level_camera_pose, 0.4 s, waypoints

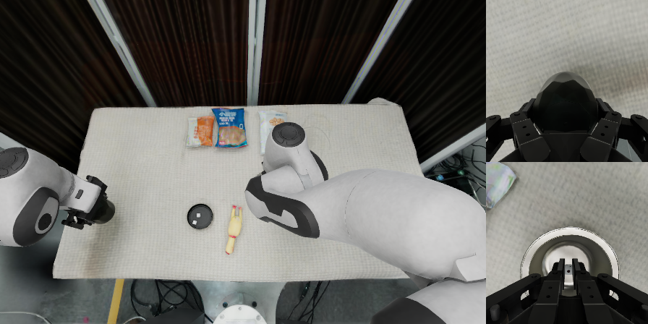R 106 820 287, 2 100 0, 48 -1 -88, 10. L -415 776 199, 1 100 0, -27 0 -96, 68. Camera 878, 1 91 41, 100 -1 0
R527705322502600500548499412010 L396694300501600500473500404068

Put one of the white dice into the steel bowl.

R526710322500600500550500413024 L396694300500600500473500404028
